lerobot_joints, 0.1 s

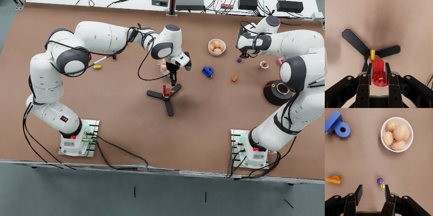R joints 51 6 -44 -137 12 153 -81, 544 -462 148, 20 5 -98, 96 -19 18, 50. L joints -27 27 -33 -103 -4 120 25, 285 -28 176, -30 -7 -95, -94 -12 31, 27. Camera -302 10 1276, 36 1 -93, 6 -100 1
{"right_j1.pos": 51.4, "right_j2.pos": 6.4, "right_j3.pos": -44.4, "right_j4.pos": -137.5, "right_j5.pos": 11.5, "right_j6.pos": 153.2, "right_j7.pos": -81.5, "right_grip.pos": 57, "left_j1.pos": -27.1, "left_j2.pos": 26.9, "left_j3.pos": -32.8, "left_j4.pos": -102.8, "left_j5.pos": -3.9, "left_j6.pos": 119.9, "left_j7.pos": 25.4, "left_grip.pos": 31}

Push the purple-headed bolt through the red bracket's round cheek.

{"right_j1.pos": 46.2, "right_j2.pos": 18.6, "right_j3.pos": -42.2, "right_j4.pos": -126.8, "right_j5.pos": 20.2, "right_j6.pos": 144.8, "right_j7.pos": -83.5, "right_grip.pos": 56, "left_j1.pos": -27.1, "left_j2.pos": 26.9, "left_j3.pos": -32.8, "left_j4.pos": -102.8, "left_j5.pos": -3.9, "left_j6.pos": 119.9, "left_j7.pos": 25.4, "left_grip.pos": 31}
